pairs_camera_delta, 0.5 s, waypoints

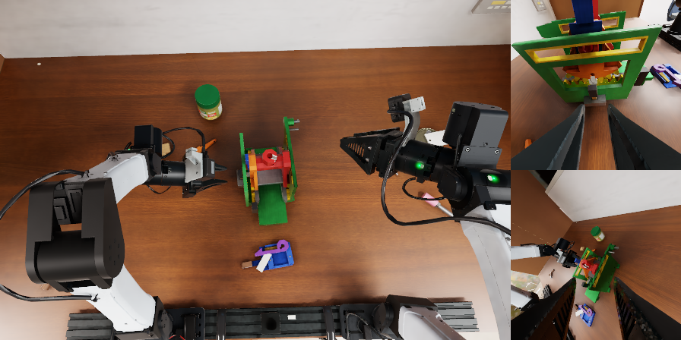R 182 -53 583, -73 -30 62, 69 -25 68, 51. L -81 14 760, 90 6 43, 7 96 -28, 30. Camera 785, -1 -36 -93

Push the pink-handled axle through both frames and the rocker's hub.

R: position x=+64 y=+29 z=+28 rotation rx=+4.1 ry=+15.9 rz=-4.6 grip=+1 | L: position x=-3 y=-11 z=-13 rotation rx=+2.8 ry=+0.3 rz=-0.5 grip=+1
